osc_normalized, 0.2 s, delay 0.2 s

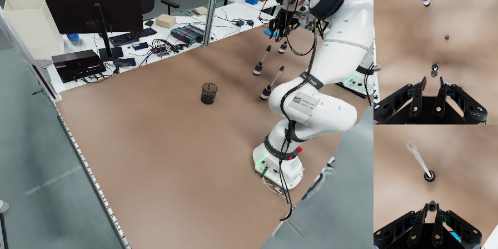R 610 -578 130, 0 4 -100, 86 50 2, 27. L 457 -35 269, 8 -7 -99, -100 -2 -7, 41. Camera -57 1143 755, 46 -46 -76, -63 -77 8

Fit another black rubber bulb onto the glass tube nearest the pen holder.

[-0.024, 0.057, 0.157, 0.095, 0.010, -0.023, 1.00, -0.006, 0.008, 0.042, -0.134, 0.001, -0.011, 0.07]
